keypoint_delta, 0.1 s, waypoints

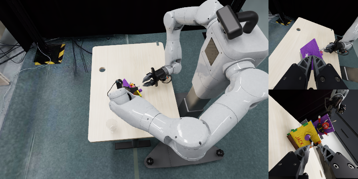R 57 972 617, -84 1 -54, -27 -88 40, 24. L -53 836 487, 3 74 67, 94 -26 24, 0. Camera 1071, 0 86 50, 100 0 0

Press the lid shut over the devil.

R501505502499498502501506498 L500500500500499500500500500
